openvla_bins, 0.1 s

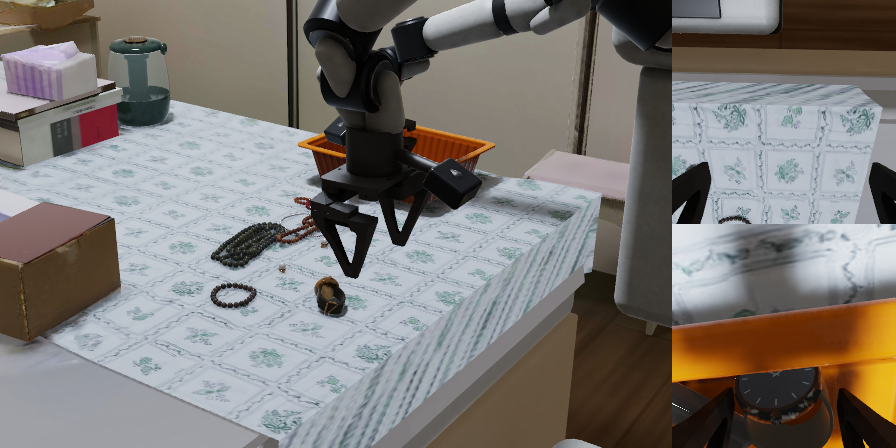R 73 -87 1722, 1 92 39, -69 -28 67, 57. L 41 27 1066, 3 92 39, -56 33 -76, 89. Camera 616, 0 -92 -39

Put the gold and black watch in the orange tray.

128 126 128 128 128 128 163 128 128 128 128 128 128 251
